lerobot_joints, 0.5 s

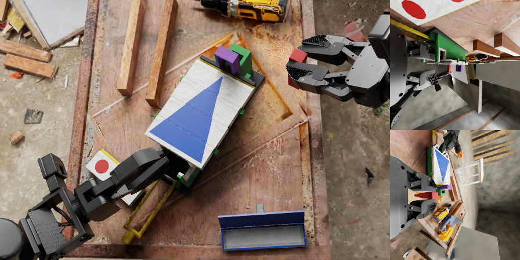R joints -13 -77 46 -114 -59 -2 1, 469 -218 163, 70 57 -42, 63 -77 0, 22. L joints -23 38 -39 -66 98 53 -44, 401 69 99, 26 -96 0, 1 0 100, 32. Camera 141 -52 849, 36 5 -93, -29 -94 -17
{"right_j1.pos": -13.1, "right_j2.pos": -77.1, "right_j3.pos": 46.0, "right_j4.pos": -114.4, "right_j5.pos": -59.5, "right_j6.pos": -2.2, "right_j7.pos": 1.1, "right_grip.pos": 27, "left_j1.pos": -22.5, "left_j2.pos": 37.9, "left_j3.pos": -38.6, "left_j4.pos": -65.9, "left_j5.pos": 98.1, "left_j6.pos": 53.4, "left_j7.pos": -44.2, "left_grip.pos": 39}

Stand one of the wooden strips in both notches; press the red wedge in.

{"right_j1.pos": -13.1, "right_j2.pos": -77.1, "right_j3.pos": 46.0, "right_j4.pos": -114.4, "right_j5.pos": -59.5, "right_j6.pos": -2.2, "right_j7.pos": 1.1, "right_grip.pos": 7, "left_j1.pos": -23.4, "left_j2.pos": 45.9, "left_j3.pos": -29.2, "left_j4.pos": -83.1, "left_j5.pos": 109.8, "left_j6.pos": 58.8, "left_j7.pos": -16.1, "left_grip.pos": 39}
